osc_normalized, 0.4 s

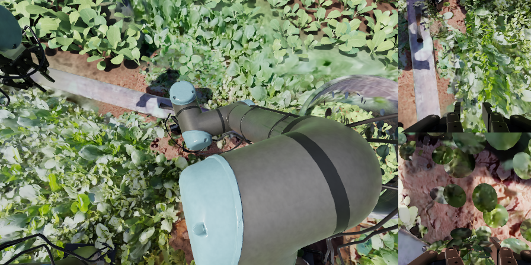R 494 15 298, 0 0 -100, -26 96 0, 44. L 529 430 595, -7 -16 -99, -91 42 0, 34. Camera 166 -50 1135, 37 3 -93, 3 -100 -2

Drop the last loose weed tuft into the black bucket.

[-0.003, -0.001, -0.022, 0.000, 0.000, 0.000, 0.00, 0.000, 0.000, 0.000, 0.000, 0.000, 0.000, 0.25]
